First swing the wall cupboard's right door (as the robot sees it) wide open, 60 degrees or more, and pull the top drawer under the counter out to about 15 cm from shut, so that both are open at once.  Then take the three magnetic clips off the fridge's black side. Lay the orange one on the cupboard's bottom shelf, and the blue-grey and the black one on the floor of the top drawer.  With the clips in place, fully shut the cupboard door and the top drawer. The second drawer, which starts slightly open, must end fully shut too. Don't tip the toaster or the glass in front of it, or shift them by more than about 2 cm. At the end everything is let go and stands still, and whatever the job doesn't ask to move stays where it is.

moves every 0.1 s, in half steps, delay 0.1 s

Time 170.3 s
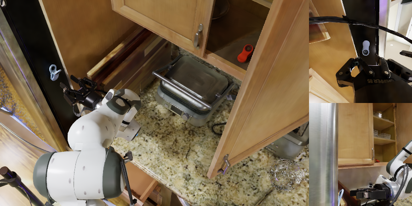C558 R411769445421486560444477421050e454693322

R499500511
R499502508
R501502504
hold
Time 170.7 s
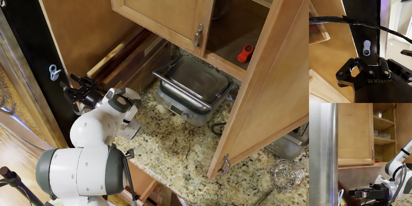C558 R411769447421484559445476420050e455694324

hold
R499498496
R499498496
R499498496
R499498496
R499498496
R499498496
R499498496
R499498496
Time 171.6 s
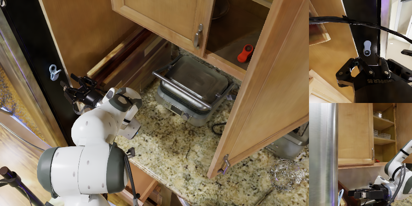C558 R411769447421484559445476420050e455694325

R499498496
R500498497
R479494512
R462492523
R449492533
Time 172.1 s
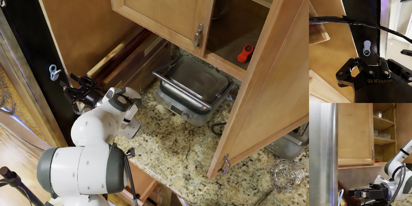C558 R410768447421484559446476420050e455694324

R450496537
R456500541
R463506540
R470510539497506502500
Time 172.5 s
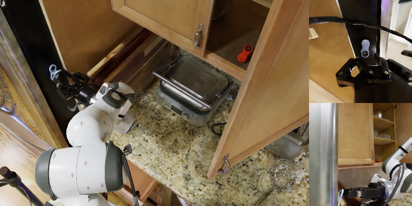C558 R404766449419484557447478418050e454694324

R473512537497506502500
R477512536497506502500
R476512534497506502500
R476512534497506502500
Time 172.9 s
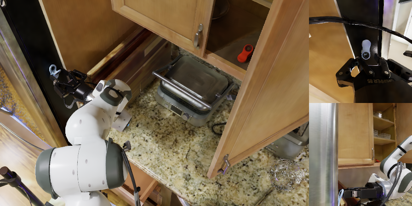C558 R401765452419484557447477418050e454694326

R478514533497506502500
R481514528498506501500
R487516526497506500500
R490516523497506500500
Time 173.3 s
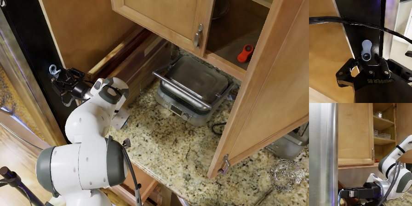C558 R399764453419484557447477418050e454694327

R491516520498506501500
R491516520498506501500
R489516519498506501500
R491516517
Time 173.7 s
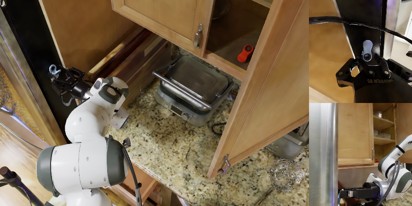C558 R398765454420484558446476419050e454694328

R494512512
R498508507
R501502504
hold
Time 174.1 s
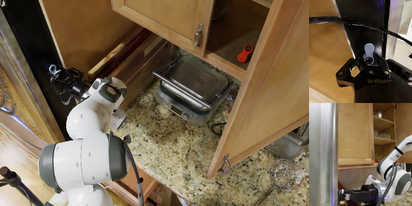C558 R397766456421484559445476420050e455695330

R502496499
R502496496
R502498496
R502498496
R502498496
R502498496
R502498496
R502498496
R502498496500500500460
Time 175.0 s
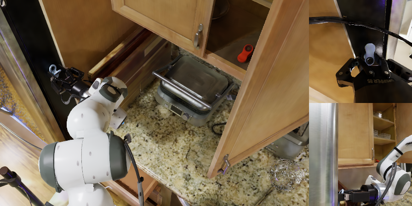C558 R397767457421484559445476420050e455695331

R502498496500500500460
R502498496500500500460
R502498496500500500463
R502498496500500500467
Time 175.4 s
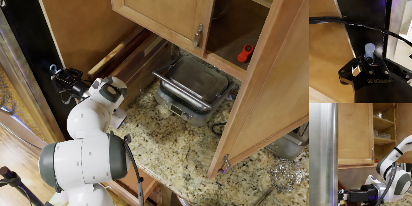C558 R397766457421484559445476420032e455695331

R501498494500500500467
R501500494500500500467
R502500496
R502502496
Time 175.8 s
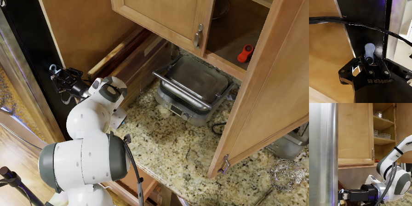C558 R397766457421484559445477420032e455695330

R500502497
hold
R519498485
R531496475
R542492469
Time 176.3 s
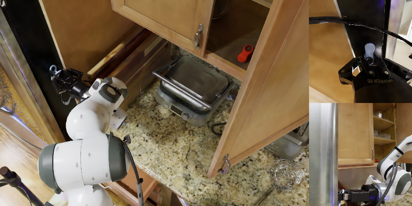C558 R398767456421485559444476420032e455695329

R534490473
R529488472
R520488474498494501490
R518490475498492501490
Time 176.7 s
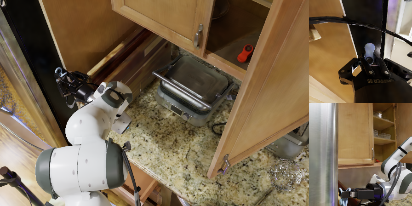C558 R403766453423485561442477422032e454694326

R515490478498492501490
R515490480500492503490
R513490482500494503490
R513492482500494503490
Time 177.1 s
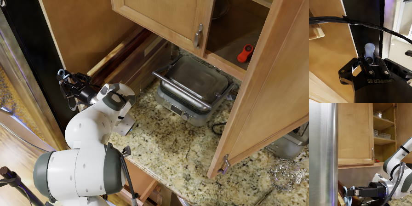C558 R407766450422485561443477422032e454693323

R512492483500494503490
R507492487500492503490
R503492490500492503490
R499492493500492503490
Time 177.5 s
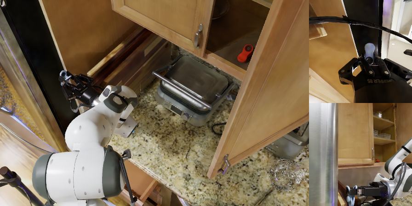C558 R409766449423485561442477422032e453693321

R498494494498494501490
R496494495498494501490
R498494497498494501490
R499494498
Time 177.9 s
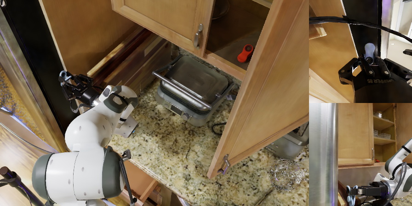C558 R408765448422485561443476421032e453693321

R500496500
R500496503
R500498503
R498498504
